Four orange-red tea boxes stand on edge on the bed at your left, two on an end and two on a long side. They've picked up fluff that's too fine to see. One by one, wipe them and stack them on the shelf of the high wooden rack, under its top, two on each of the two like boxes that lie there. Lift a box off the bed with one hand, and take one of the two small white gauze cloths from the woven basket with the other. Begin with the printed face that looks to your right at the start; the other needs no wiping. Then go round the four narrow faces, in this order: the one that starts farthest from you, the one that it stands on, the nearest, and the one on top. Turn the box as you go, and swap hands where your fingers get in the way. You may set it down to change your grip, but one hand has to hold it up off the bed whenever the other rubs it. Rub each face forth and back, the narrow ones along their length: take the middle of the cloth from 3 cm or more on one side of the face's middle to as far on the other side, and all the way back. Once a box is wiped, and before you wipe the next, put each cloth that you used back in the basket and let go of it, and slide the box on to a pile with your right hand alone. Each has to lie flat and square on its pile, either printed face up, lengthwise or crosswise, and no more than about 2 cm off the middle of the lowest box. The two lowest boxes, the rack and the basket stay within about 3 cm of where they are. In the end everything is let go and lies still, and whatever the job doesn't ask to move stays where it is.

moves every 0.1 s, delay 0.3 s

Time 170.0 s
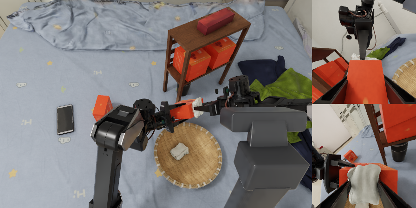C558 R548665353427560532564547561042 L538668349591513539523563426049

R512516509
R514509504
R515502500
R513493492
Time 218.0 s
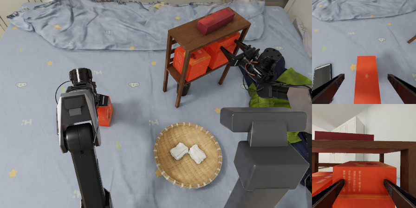C558 R582640415448498585585499552071 L446684370504588547600500491080

R508499487
R515496477
R519488470
R516487480
R508492479498500499495
R503499472494500496495
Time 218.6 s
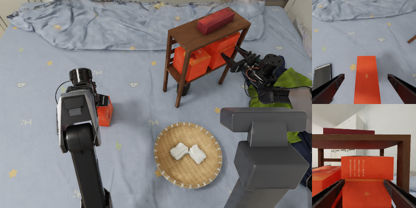C558 R585645407447501585585499553071 L446684370504588547600500491080

R498504466490500493500
R493504466488500493500
R493496478493499496500
R492498479493499495500
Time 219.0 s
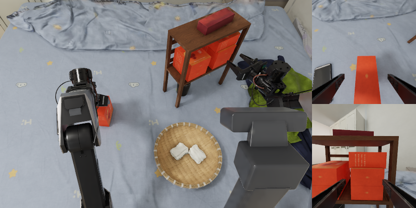C558 R587649398448514585585499552067 L446684370504588547600500491080

R490506475490500493500
R490503478492499495500
R489502479492499495500
R487507476490500493500
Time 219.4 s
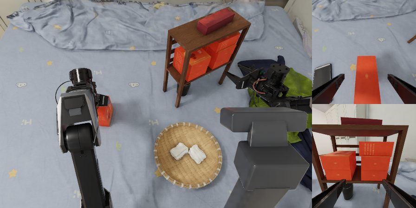C558 R583654388450532581585499553067 L446684370504588547600500491080

R487505478491499494500
R486505477491499494500
R486507476490499493500
R485504479492499495500
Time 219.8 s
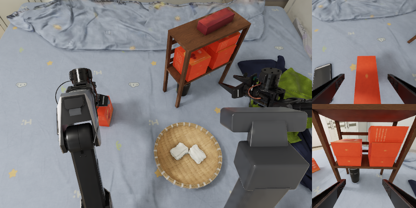C558 R578660378453549574584499554067 L446684370504588547600500491080

R486504479492499495500
R485508476490500494500
R485507479491500495500
R484508479491499495500
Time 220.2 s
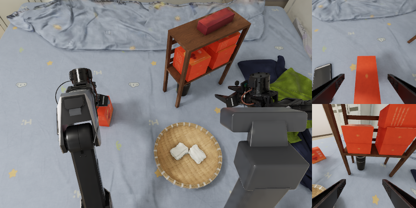C558 R574666369459564565584498555067 L446684370504588547600500491080

R484511477489499493500
R484512478490499494500
R484513478490499494500
R485515475489499493500
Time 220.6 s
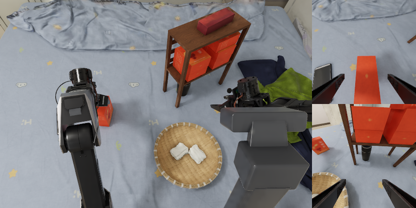C558 R569671358467578553583497556067 L446684370504588547600500491080

R485514478490499494500
R485515478490500493500
R485517476489500492500
R485515478490499493500
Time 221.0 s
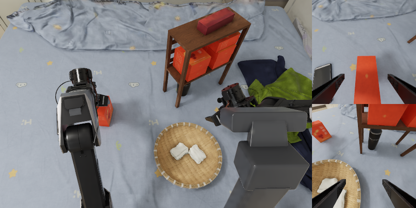C558 R564677348474588540582498557067 L446684370504588547600500491080

R486517478490499493500
R486519476489499492500
R487518479490499493500
R488520480490499493500
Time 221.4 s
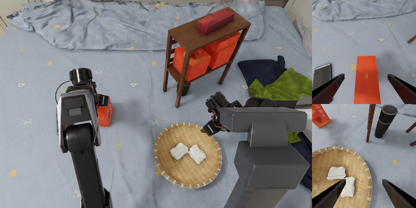C558 R559683338485595526582497558067 L446684370504588547600500491080

R488523478489500492500
R490520482492500493500
R491522485493499495500
R494521488494500496500
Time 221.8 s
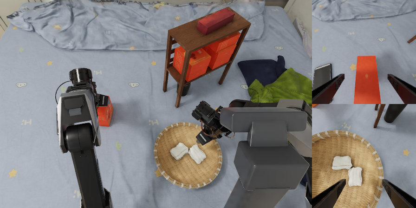C558 R556691329497599512581496559067 L446684370504588547600500491080

R495520490494501496500
R496513494496500498500
R497511499
R498510502
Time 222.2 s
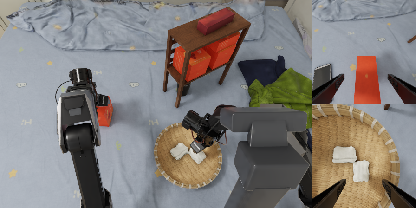C558 R554699323504600502580495560067 L446684370504588547600500491080

R499510502
R500510501
R500508502
R500507503
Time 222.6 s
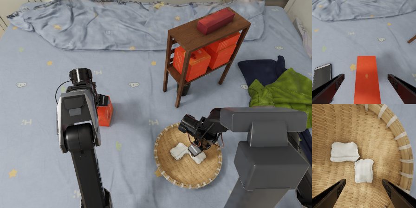C558 R553703322505600501579496561067 L446684370504588547600500491080

R499507503
R500507503
R500505502
R500502503
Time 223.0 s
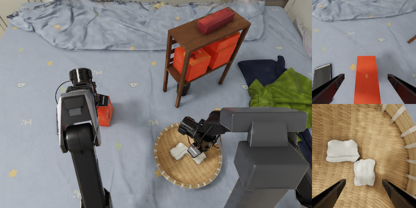C558 R553706322505600501579496561067 L446684370504588547600500491080

R499500503
R498499503
R498499503
R499499503
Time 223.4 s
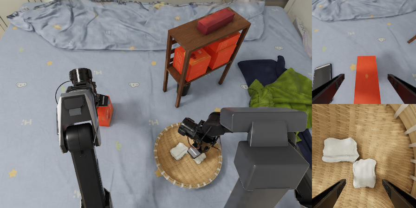C558 R553708321505600501579496561067 L446684370504588547600500491080

R499499503
R499499502
hold
hold
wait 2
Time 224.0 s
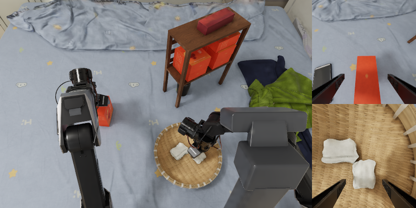C558 R553708322505600501579496561067 L446684370504588547600500491080

R499506501501501500500 L501509505
R499512501502502501500 L502517508499500499500
R501512499 L503517506
R504512497 L502517505
R502510499 L501514507
R502510499 L501512507
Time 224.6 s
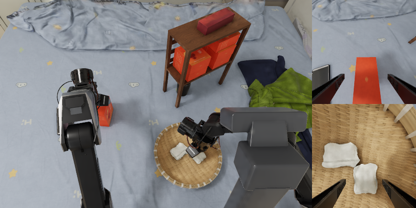C558 R552710323502600503580497560067 L447688371504589546600500491080

R502509499 L501511506
R503507499 L501507504
R502506499 L500506504
R502506499 L500506504
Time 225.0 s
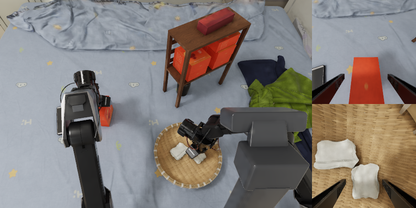C558 R552713323502600503581496559067 L447692373505589546600499491080

R502507498 L501508505
R503506498 L501507504
R503505498 L500505503
R502505499 L500504503
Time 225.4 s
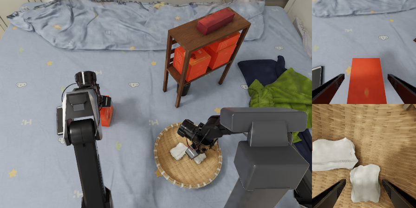C558 R552714323502600503581496559067 L447694374505588546600500491080

R502504499499500499460 L500503502501500500460
R502504499499500499460 L500502502501500500460
R502503499500500499460 L500501500500500500460
R501502499500500499460 L500501500499500500460
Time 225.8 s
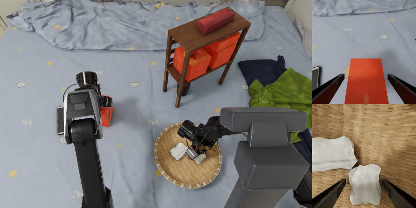C558 R552715323503600503581496559052 L447695376504588547600500491066

R501501499500500499460 L500501500499500500460
R501502498499500499460 L499501500500500500460
R501502499 L499501500500500500460
hold
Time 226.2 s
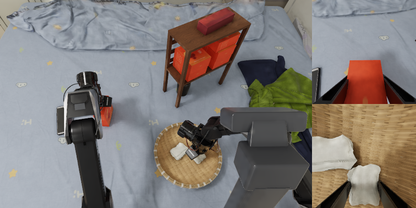C558 R552715323503600503581496559042 L448695376505588547600500491049

hold
hold
hold
R500492499 L500493499
